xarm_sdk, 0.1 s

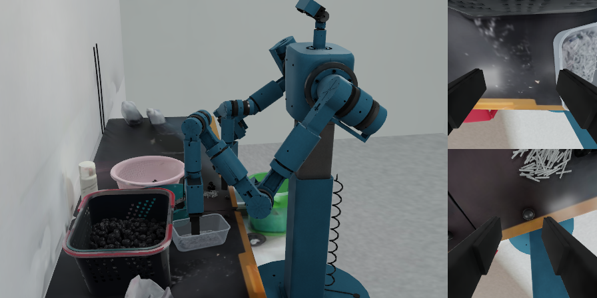R 323 -10 63, 2 3 -100, -41 -91 -3, 41. L 463 425 135, -1 1 -100, 1 -100 -1, 72. Camera 513 1777 863, -9 -93 -34, -99 10 0
right.set_servo_cartesian([322.7, -10.0, 62.8, -178.0, -0.1, -23.9])
right.set_gripper_position(483)
left.set_servo_cartesian([463.5, 425.3, 134.8, -179.7, 0.3, 0.9])
left.set_gripper_position(850)

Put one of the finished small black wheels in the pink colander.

right.set_servo_cartesian([314.6, -13.8, 52.8, -179.8, 0.2, -25.4])
right.set_gripper_position(472)
left.set_servo_cartesian([463.5, 425.3, 134.8, -179.7, 0.4, 0.9])
